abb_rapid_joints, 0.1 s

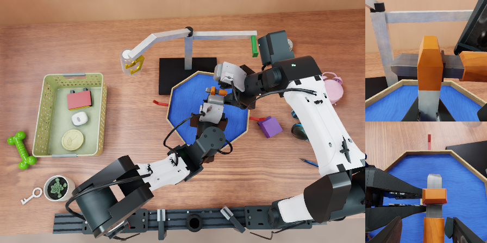R joints 12 95 86 -63 -38 -61, 333 -81 224, 13 65 -75, 98 -20 0, 44. L joints -57 102 44 46 -46 -8, 342 -53 177, 97 -18 -14, -19 -98 -1, 12. Camera 33 31 895, 32 0 -95, -2 -100 -1
T_ROB_R: MoveAbsJ [11.6,95.2,85.9,-62.5,-38.1,-61.0], vmax, fine, tool0;
T_ROB_R: g_MoveTo 44.0;
T_ROB_L: MoveAbsJ [-57.3,101.7,43.5,46.4,-45.6,-8.2], vmax, fine, tool0;
T_ROB_L: g_MoveTo 11.9;

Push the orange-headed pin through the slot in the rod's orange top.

T_ROB_R: MoveAbsJ [8.1,95.2,93.0,-70.9,-39.4,-65.4], vmax, fine, tool0;
T_ROB_R: g_MoveTo 44.4;
T_ROB_L: MoveAbsJ [-55.8,100.4,39.1,50.5,-44.2,-7.3], vmax, fine, tool0;
T_ROB_L: g_MoveTo 0.0;
